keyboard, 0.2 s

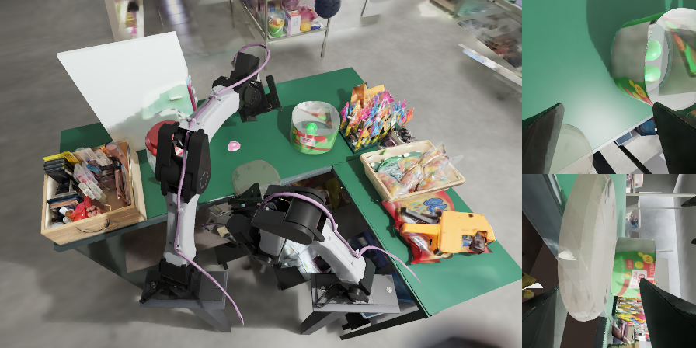R -27 805 453, -14 17 98, 3 -98 18, 65. L 14 668 677, 36 71 60, 89 -46 2, 86. Camera 834, -1 84 55, 100 1 0

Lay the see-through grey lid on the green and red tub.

R> d1 f2 x1 L> d8 r16 w7 i4 e6 l4
